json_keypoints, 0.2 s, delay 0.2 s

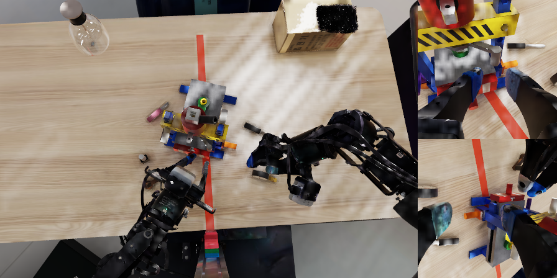R 225 -113 145, -16 64 -75, 17 77 62, 50. L 250 10 114, 78 -53 -33, -56 -83 0, 25. Camera 154 1 750, 22 -2 -98, -5 -100 1
{"right": {"points": [243.8, -189.5, 235.0, 219.2, -139.3, 123.3, 231.1, -85.9, 166.3]}, "left": {"points": [156.1, 73.4, 154.1, 237.5, -8.5, 114.3, 262.6, 28.8, 114.3]}}

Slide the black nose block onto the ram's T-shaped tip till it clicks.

{"right": {"points": [243.8, -189.5, 234.9, 219.2, -139.4, 123.1, 231.2, -86.0, 166.1]}, "left": {"points": [140.0, 96.0, 177.5, 225.0, 31.7, 117.9, 244.3, 73.2, 118.2]}}
